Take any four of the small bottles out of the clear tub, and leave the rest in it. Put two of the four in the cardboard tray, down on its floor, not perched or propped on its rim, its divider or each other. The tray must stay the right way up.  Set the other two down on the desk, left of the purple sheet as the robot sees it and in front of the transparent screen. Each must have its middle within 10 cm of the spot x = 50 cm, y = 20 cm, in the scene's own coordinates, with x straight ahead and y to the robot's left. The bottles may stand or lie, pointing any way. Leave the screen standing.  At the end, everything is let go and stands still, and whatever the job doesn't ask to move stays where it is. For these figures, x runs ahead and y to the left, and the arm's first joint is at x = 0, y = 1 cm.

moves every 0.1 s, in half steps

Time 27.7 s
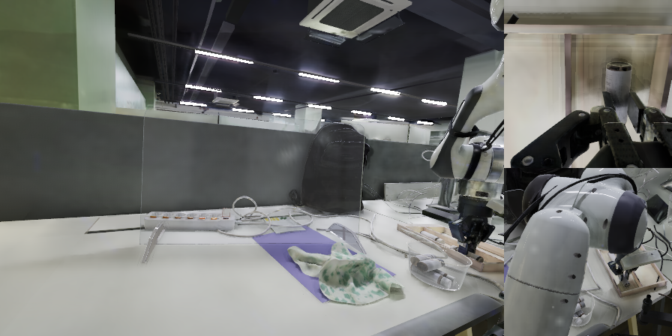C506 R669572402498600500401498489021e616433326

R510490505
R508490503
R506490500
R502492499
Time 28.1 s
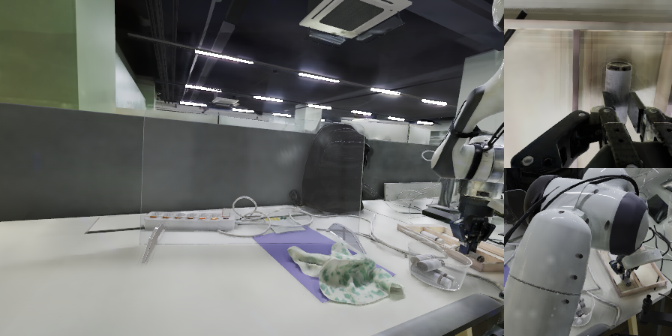C506 R670572403499600500401499489021e616433326

R499494498
R496494498
R496496498
R497496497
R497496497
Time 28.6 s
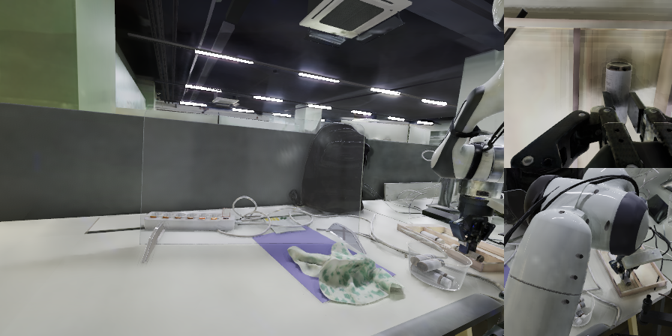C506 R670571403499600501401500489021e617433326

R497496497
R497496497
R497496497
R497496497
R497496497499500498514
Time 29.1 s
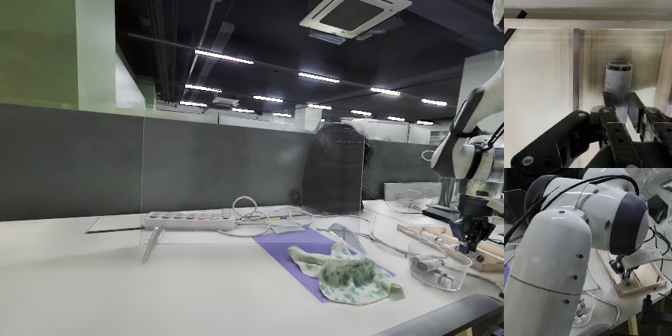C506 R670571403500600500401500489021e617433326

R497496497499498498510
R496496495499498498510
R496496495
R495498494
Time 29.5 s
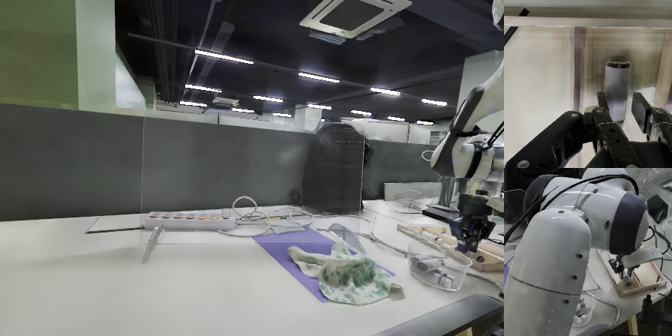C506 R670571403500600501401500489031e616433326

R496500493
R499502493
R500502494
R502500496
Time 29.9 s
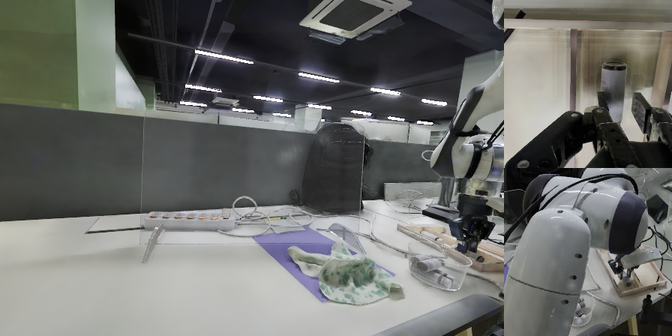C506 R670571402500600500401500488031e616433326

hold
hold
R501480502
R501460502
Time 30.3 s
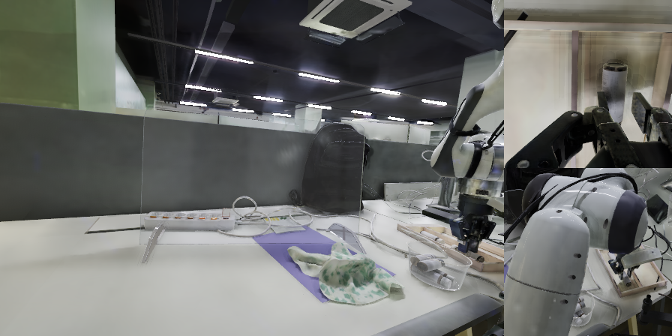C506 R670570402500600500401500488031e615431326

R500424500
R497394497500502503500
R480366486501514504500
R461348476502526506500
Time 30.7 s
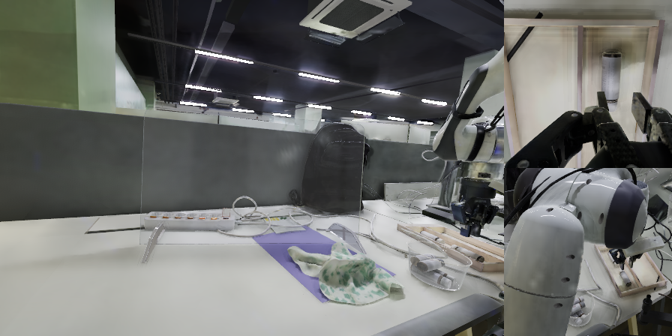C506 R670555403501600500400501491031e612424321

R427384455506548513500
R397426441509566516500
R379470430510578521500
R373496430511584519500
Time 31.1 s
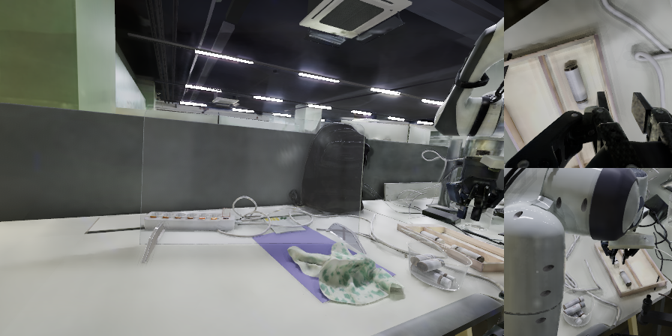C506 R657543396494600504403493523031e604411312

R379506433513586515500
R383506435515586514500
R384500436515586514500
R385494438515588514500
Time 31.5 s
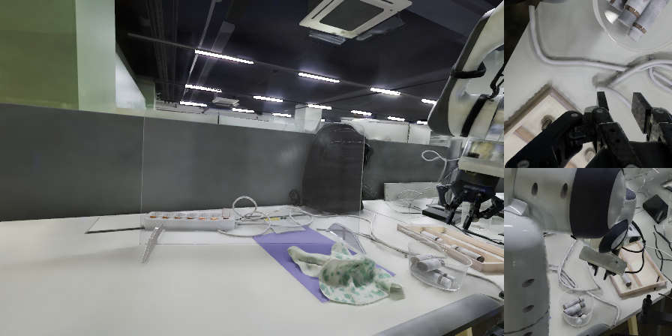C506 R639546386488599513423483562031e596404305

R391492441513584512500
R398490443512580511500
R413504451511568509500
R428518459510556505500
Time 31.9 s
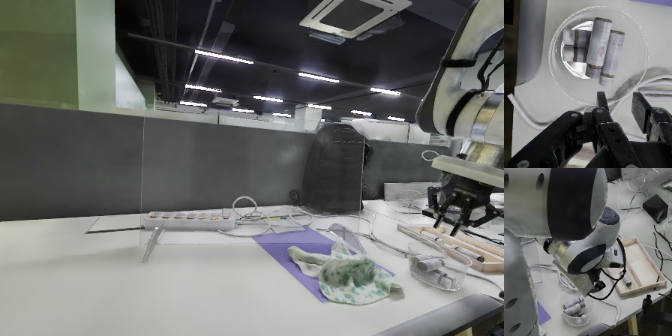C506 R623547377488597521454475585031e589399299

R451532471507540502500
R469542482506526500500
R485542495504516499500
R498542504503508497500
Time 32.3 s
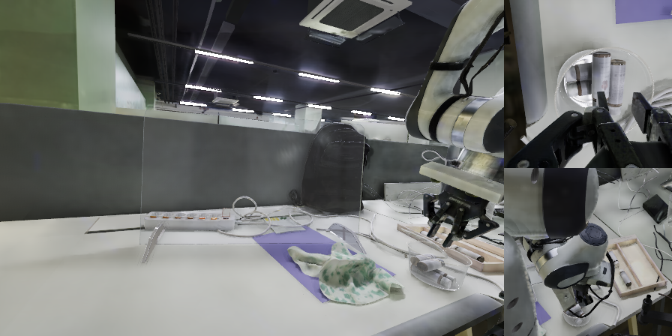C506 R616551372489596525467473590031e587399299

R506534510
R512526514
R514516517
R515510521
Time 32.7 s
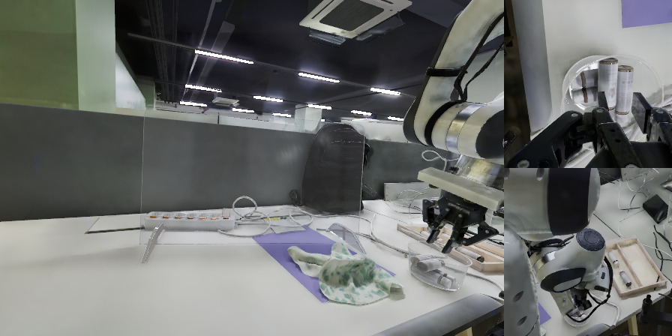C506 R615554370489597524468474591031e588400301

R515508521
R514508522
R511508519
R509508513
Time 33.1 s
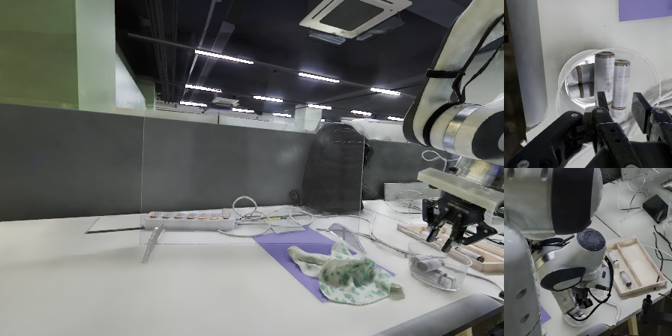C506 R616554372490596525468473591031e589400302

R505508509
R503504503
hold
hold
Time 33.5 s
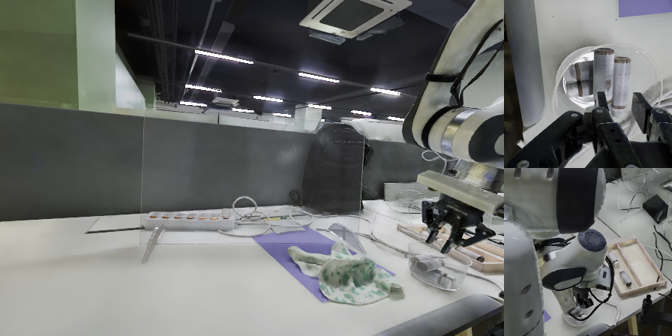C506 R617556373490596526468473591031e590401304

R499496498
R499496498
R499496498
R499496498
R499496498
R499496498
R499496498
R500508500
R501520502500498500500
R501522502
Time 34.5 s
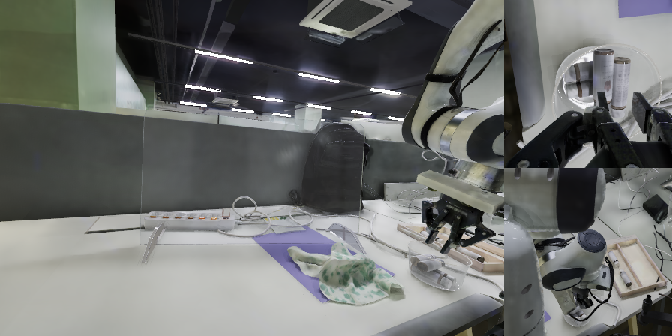C506 R617556373491596526467472590031e590402304

R503530500
R504536502
R505536503
R505536506
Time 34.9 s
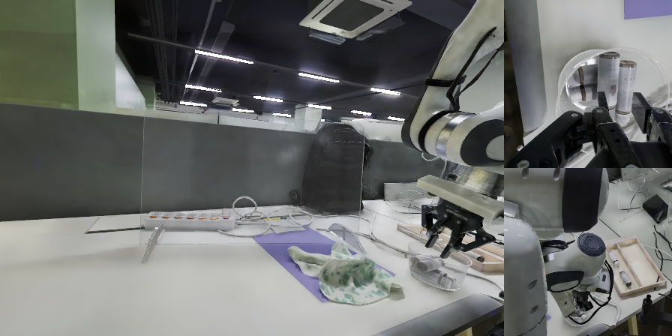C506 R617558373491596526467473590031e592403306

R505534506
R504534507
R505530506
R505526506
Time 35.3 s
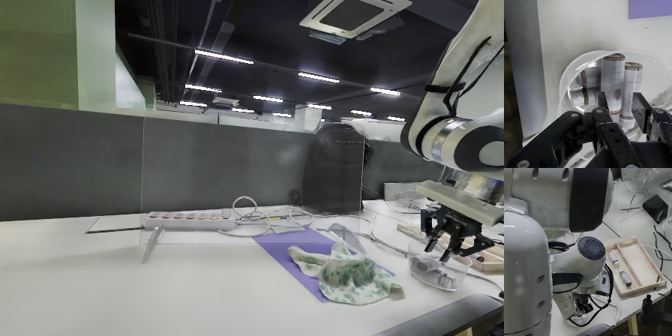C506 R617561373490596526467473590031e594405308

R505522506
R505518506
R502514506
R502512506
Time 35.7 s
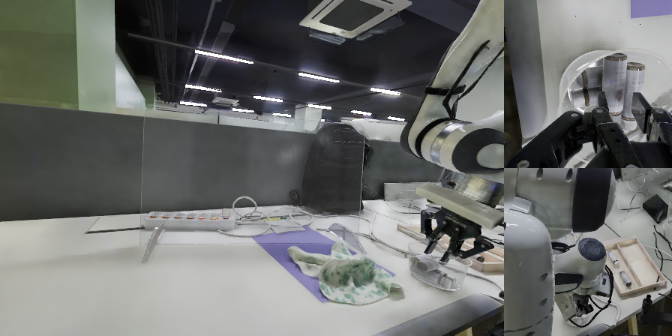C506 R617562373490596526467473590031e595406309

R504512505
R503510503
R504508502
R501506502
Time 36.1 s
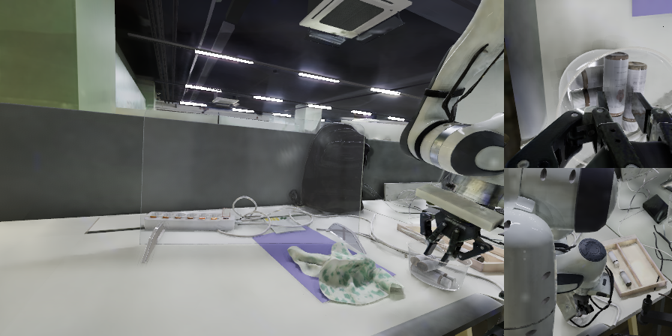C506 R617564373490596525467473590031e596406310

hold
hold
hold
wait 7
R499502498500498500493
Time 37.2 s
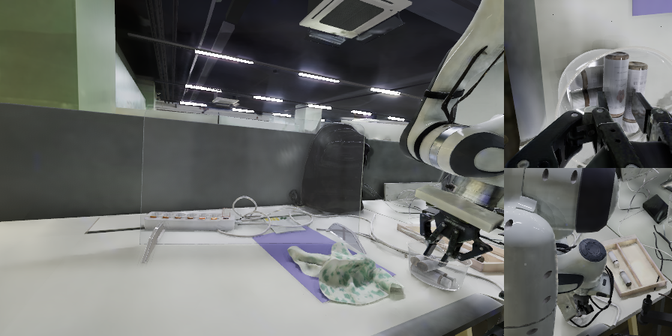C506 R617564374490596525467473590031e596407310

R499508498500498500493
R499514498500500500495
R502520499
R502520499
